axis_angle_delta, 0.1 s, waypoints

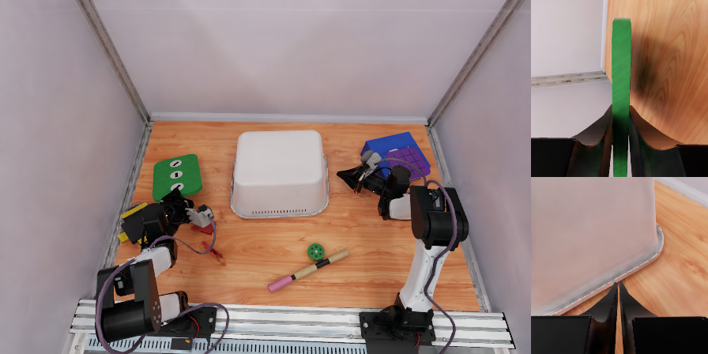R 467 -185 59, 56 82 -9, 82 -57 -1, 0. L 357 355 100, 92 -19 -33, -36 -12 -93, 13. Camera -89 48 970, 51 3 -86, 3 -100 -1

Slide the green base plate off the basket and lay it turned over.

right position: 0.0 -0.1 0.1; rotation: -0.96 -0.07 0.26 0.3
left position: 0.0 -0.1 -1.1; rotation: 0.31 -0.89 -0.33 1.5; gripper: 0.1
